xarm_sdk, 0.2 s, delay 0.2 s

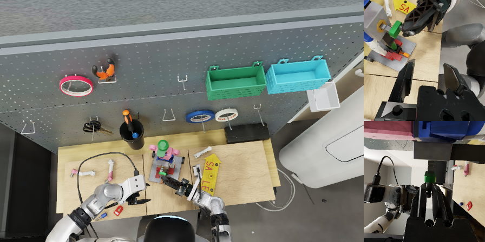R 242 63 207, 36 93 8, 0 8 -100, 9. L 185 114 220, 15 -70 -70, -98 -20 0, 46. Camera 75 -10 1257, 36 2 -93, 8 -100 1
right.set_servo_cartesian([241.9, 62.7, 207.5, -85.7, 1.7, -21.3])
right.set_gripper_position(88)
left.set_servo_cartesian([185.1, 113.5, 219.6, -179.6, -45.6, -78.8])
left.set_gripper_position(468)

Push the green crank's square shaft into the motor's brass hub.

right.set_servo_cartesian([247.5, 61.9, 207.7, -86.0, 2.2, -21.4])
right.set_gripper_position(0)
left.set_servo_cartesian([185.1, 113.6, 219.5, -179.5, -45.5, -78.8])
left.set_gripper_position(476)
